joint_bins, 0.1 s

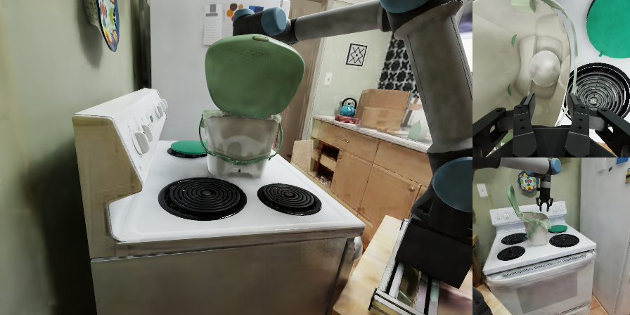R joints -181 -62 67 -88 -85 -62, 664 140 251, -13 8 -99, 86 -49 -15, 44. Camera 91 807 321, 61 -73 -32, -74 -66 10

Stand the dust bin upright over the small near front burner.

128 128 128 127 128 130 141
